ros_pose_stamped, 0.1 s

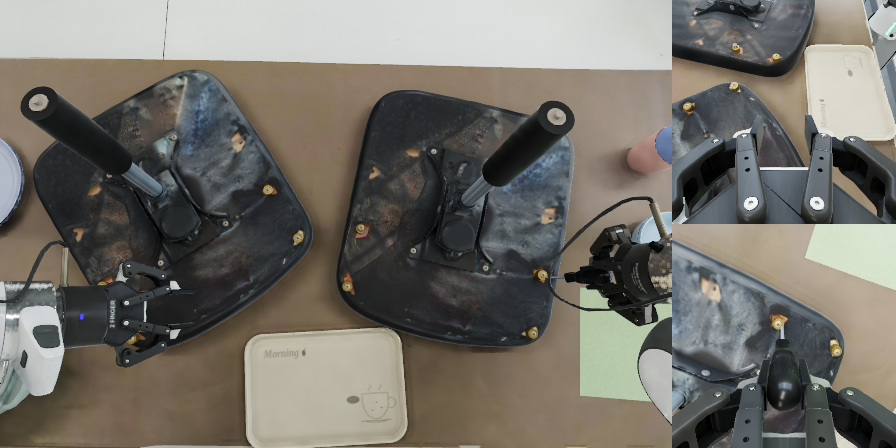R 476 -384 224, -1 1 -100, -97 -24 1, 26. L 422 224 231, 5 -73 -68, -100 -7 0, 45. Camera 450 15 874, 15 -1 -99, 1 -100 1
right_pose: {position: {x: 0.4759, y: -0.3839, z: 0.2240}, orientation: {x: -0.786, y: 0.618, z: 0.005, w: 0.001}}
right_gripper: {position: 0.0262}
left_pose: {position: {x: 0.4215, y: 0.2239, z: 0.2310}, orientation: {x: 0.670, y: -0.627, z: 0.290, w: 0.272}}
left_gripper: {position: 0.0451}

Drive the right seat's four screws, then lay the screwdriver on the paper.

right_pose: {position: {x: 0.4830, y: -0.3837, z: 0.2394}, orientation: {x: -0.924, y: 0.383, z: 0.003, w: 0.001}}
right_gripper: {position: 0.0000}
left_pose: {position: {x: 0.4216, y: 0.2239, z: 0.2309}, orientation: {x: 0.670, y: -0.627, z: 0.290, w: 0.272}}
left_gripper: {position: 0.0446}
